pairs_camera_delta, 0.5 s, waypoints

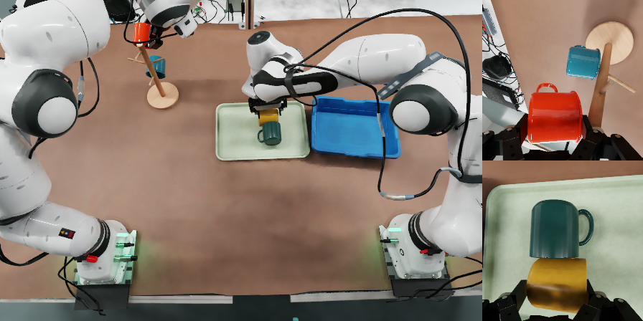R 113 -179 1135, 18 52 84, -98 12 14, 78. L -323 -431 986, -60 8 79, 7 100 -5, 71. Camera 1043, -2 -37 -93

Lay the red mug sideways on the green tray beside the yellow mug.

R: position x=+1 y=+1 z=+2 rotation rx=-0.5 ry=-0.4 rz=+0.2 grip=+12 | L: position x=+6 y=-63 z=-30 rotation rx=-1.4 ry=+1.4 rz=-0.3 grip=-40
